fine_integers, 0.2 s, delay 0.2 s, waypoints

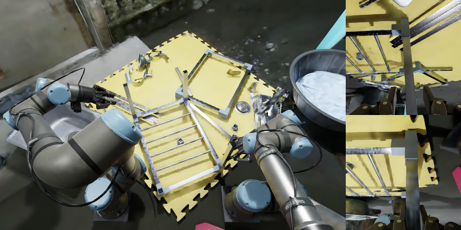R 170 -232 188, -28 72 -64, -93 -37 0, 21. L 443 315 253, 27 -71 -65, 93 36 1, 42. Camera -161 -1 1072, 53 2 -85, 1 -100 -1
16990,-23214,18795,-20532,13880,9612,2080,44297,31492,25292,13386,19352,-6140,4242

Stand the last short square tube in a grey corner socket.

16967,-23244,18372,-20525,13877,9619,47,44277,31499,25297,13386,19347,-6148,4172
